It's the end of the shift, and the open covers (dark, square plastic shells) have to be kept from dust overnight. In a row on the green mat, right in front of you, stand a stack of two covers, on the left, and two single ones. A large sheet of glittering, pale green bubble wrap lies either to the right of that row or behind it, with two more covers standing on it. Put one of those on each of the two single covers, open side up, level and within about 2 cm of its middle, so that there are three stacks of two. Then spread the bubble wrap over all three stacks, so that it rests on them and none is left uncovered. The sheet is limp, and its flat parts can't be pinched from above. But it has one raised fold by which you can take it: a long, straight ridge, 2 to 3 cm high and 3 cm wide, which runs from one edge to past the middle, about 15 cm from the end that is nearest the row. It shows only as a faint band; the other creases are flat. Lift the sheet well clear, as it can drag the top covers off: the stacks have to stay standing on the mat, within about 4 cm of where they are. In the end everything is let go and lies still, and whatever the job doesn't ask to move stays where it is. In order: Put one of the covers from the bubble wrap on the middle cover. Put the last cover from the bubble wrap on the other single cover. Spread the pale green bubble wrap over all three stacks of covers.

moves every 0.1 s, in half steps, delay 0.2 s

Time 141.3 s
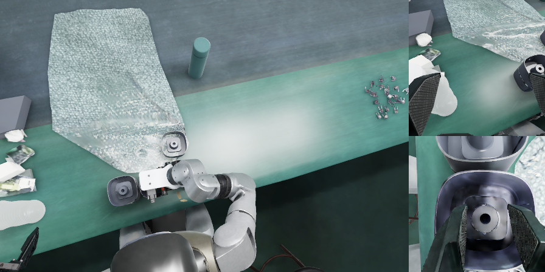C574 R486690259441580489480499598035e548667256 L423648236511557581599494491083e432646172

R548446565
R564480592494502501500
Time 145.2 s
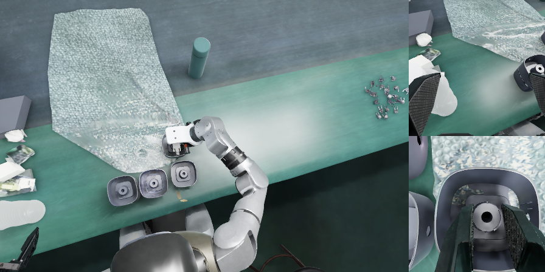C574 R503700289442581488482502598024e556659258 L423648236511557581599494491083e432646172

R534446430499504506490
R534476436499502506490
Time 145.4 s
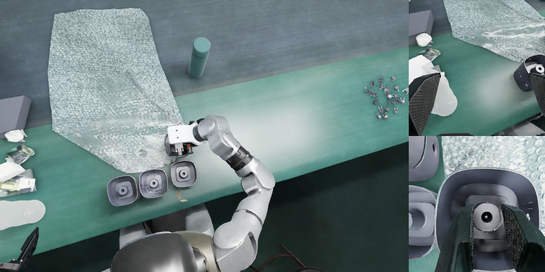C574 R505692286443581489483501599024e560657256 L423648236511557581599494491083e432646172

R521480458503502505490
R504484483505502505490
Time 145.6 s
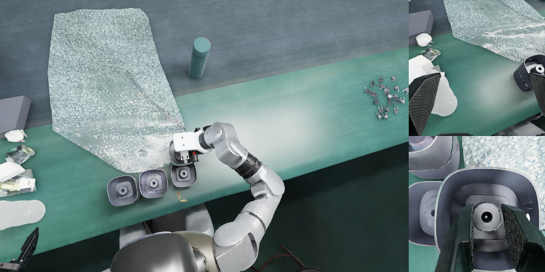C574 R510691279442581488484504599024e565656253 L423648236511557581599494491083e432646172

R501488494
R498492501e506490501
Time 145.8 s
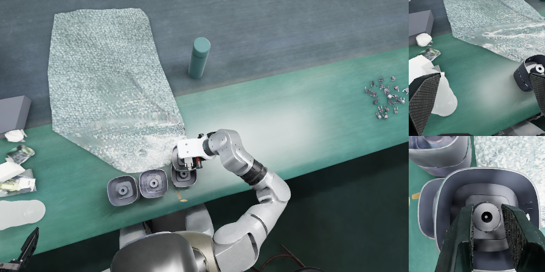C574 R510690276442581489485502599024e567656250 L423648236511557581599494491083e432646172

R500496502e506490501
hold
